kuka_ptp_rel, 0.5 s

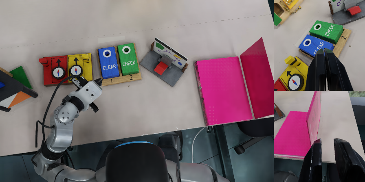R joints 41 -62 -70 36 44 13 82, 112 -460 176, 91 13 -40, 13 -99 -3, 16. L joints -27 43 2 -48 -17 70 -38, 303 92 146, 68 -57 -46, -73 -59 -34, 0. Camera 81 0 921, 22 -2 -97, -10 -100 0

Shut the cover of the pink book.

R: PTP_REL {A1 -4.67, A2 -3.02, A3 6.14, A4 1.49, A5 0.78, A6 -0.51, A7 -4.31}
R: GRIP(17.7)
L: PTP_REL {A1 -0.16, A2 1.82, A3 -0.11, A4 0.60, A5 -4.35, A6 -0.78, A7 3.43}
